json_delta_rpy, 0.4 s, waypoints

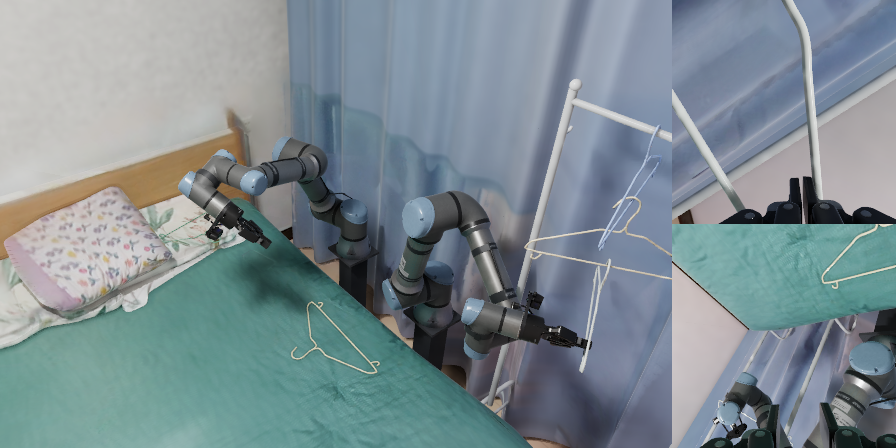R 569 22 478, -46 70 -55, -58 -70 -41, 30. L 100 866 453, -51 86 -2, 46 29 84, 6. Camera 1254 1326 1598, -48 -65 -58, -81 59 0

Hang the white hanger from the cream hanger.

{"right": {"position": {"x": 0.0, "y": 0.0, "z": -0.2}, "rotation": {"roll": 0.0, "pitch": 0.1, "yaw": 0.0}, "grip": 0.34}, "left": {"position": {"x": -1.0, "y": 0.1, "z": -2.0}, "rotation": {"roll": 0.0, "pitch": 0.0, "yaw": 0.4}, "grip": 0.35}}
